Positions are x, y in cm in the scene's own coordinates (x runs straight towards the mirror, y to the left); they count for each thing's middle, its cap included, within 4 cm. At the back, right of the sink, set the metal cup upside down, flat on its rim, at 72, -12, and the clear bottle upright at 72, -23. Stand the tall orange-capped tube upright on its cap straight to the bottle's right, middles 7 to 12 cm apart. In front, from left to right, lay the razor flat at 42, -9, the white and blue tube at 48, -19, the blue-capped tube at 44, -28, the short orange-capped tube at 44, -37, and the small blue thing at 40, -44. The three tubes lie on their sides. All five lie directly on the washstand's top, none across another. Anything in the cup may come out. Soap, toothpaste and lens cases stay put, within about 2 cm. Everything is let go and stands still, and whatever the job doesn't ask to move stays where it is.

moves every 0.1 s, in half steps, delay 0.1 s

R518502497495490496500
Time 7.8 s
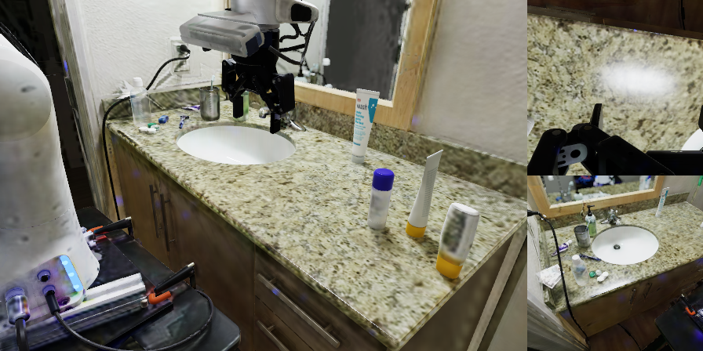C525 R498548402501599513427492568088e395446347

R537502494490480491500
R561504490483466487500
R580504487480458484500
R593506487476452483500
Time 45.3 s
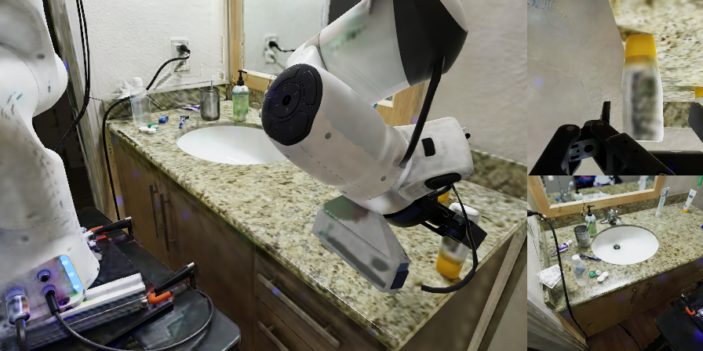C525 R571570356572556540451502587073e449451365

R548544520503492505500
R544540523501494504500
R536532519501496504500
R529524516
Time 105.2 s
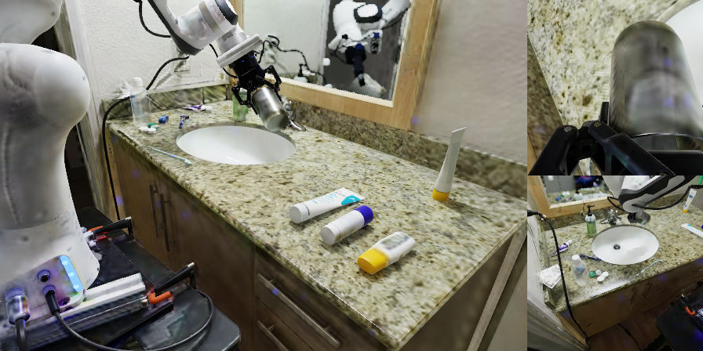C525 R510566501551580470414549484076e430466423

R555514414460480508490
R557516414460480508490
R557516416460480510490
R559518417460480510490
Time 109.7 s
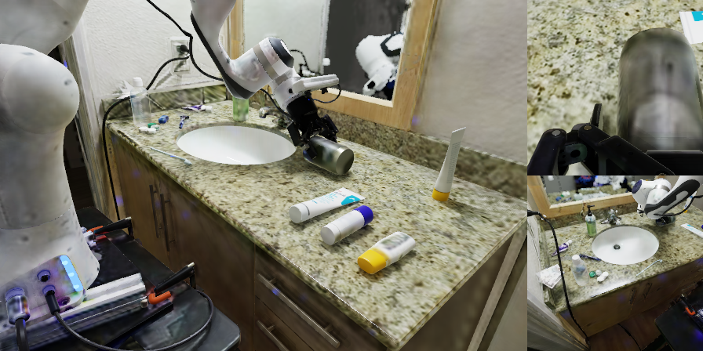C525 R546584458543573446422500437088e447473421

R471494484549500539500
R470498487549500539500
R472500488549500539500
R474502490549500539500
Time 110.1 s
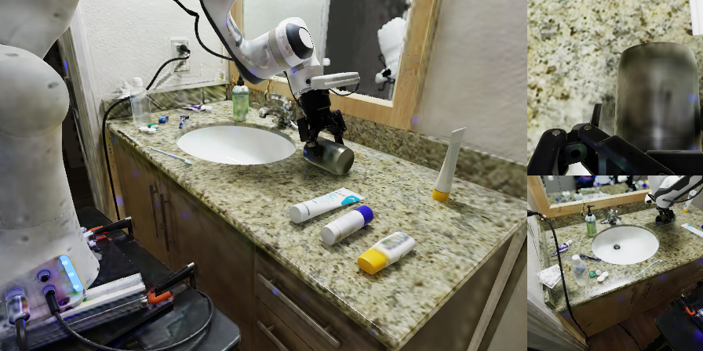C525 R547583456526591467422499437088e451465410

R476502491550500537500
R477504492548500536500
R479504492548502536500
R479506494549502534500
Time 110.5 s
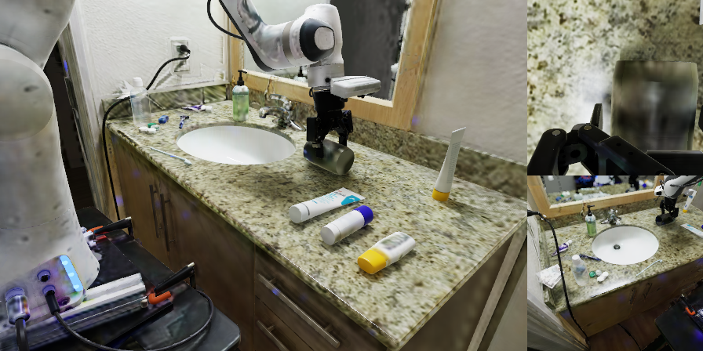C525 R547584454507599488422498437088e455463401

R482508497549502534500
R484508500547502534500
R485510500547502534500
R485512502546502536500
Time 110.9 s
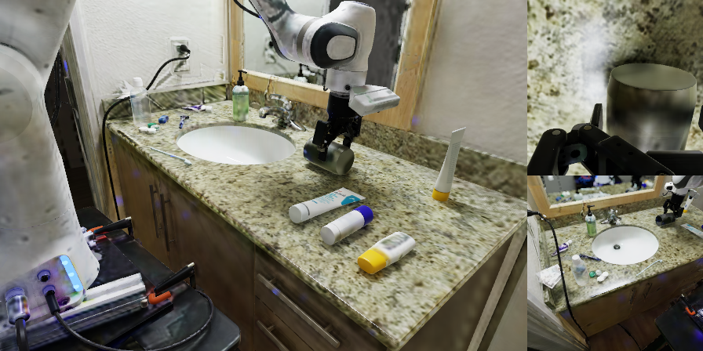C525 R547584452492599508422499437088e460463394

R488514505546502536500
R492516508545500538500
R495516511545500538500
R498516514546502536500
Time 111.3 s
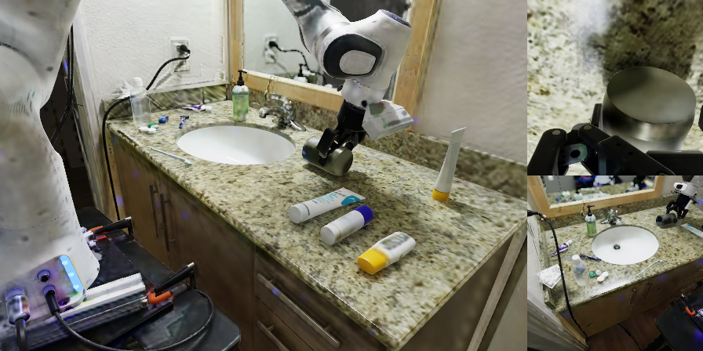C525 R546586450474591531422499437088e466466387

R500516516544502535500
R499512518532502526500
R498506520520502516500
R497502524512502510500
